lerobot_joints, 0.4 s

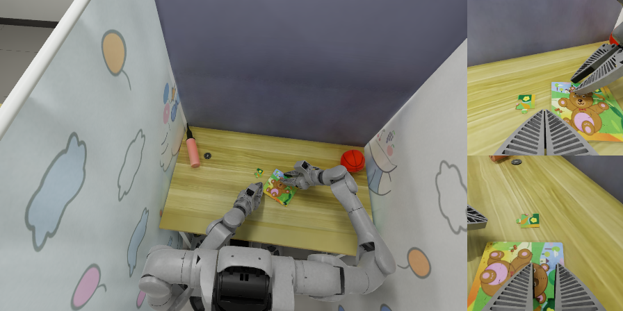R joints -63 -57 -13 -111 16 -46 57, 503 -202 30, 30 53 -79, 87 -49 -1, 33. L joints 91 8 36 -138 0 59 12, 444 -79 55, 75 -38 -54, -45 -89 0, 0. Camera -85 33 1292, 48 2 -88, 8 -100 2
{"right_j1.pos": -62.5, "right_j2.pos": -57.2, "right_j3.pos": -13.0, "right_j4.pos": -111.0, "right_j5.pos": 16.4, "right_j6.pos": -46.0, "right_j7.pos": 56.7, "right_grip.pos": 28, "left_j1.pos": 90.5, "left_j2.pos": 7.8, "left_j3.pos": 35.9, "left_j4.pos": -138.0, "left_j5.pos": -0.3, "left_j6.pos": 58.8, "left_j7.pos": 11.5, "left_grip.pos": 0}

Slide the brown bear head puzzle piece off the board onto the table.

{"right_j1.pos": -60.6, "right_j2.pos": -56.0, "right_j3.pos": -14.9, "right_j4.pos": -111.5, "right_j5.pos": 16.2, "right_j6.pos": -47.3, "right_j7.pos": 55.9, "right_grip.pos": 26, "left_j1.pos": 90.5, "left_j2.pos": 7.8, "left_j3.pos": 35.9, "left_j4.pos": -138.0, "left_j5.pos": -0.3, "left_j6.pos": 58.8, "left_j7.pos": 11.5, "left_grip.pos": 0}
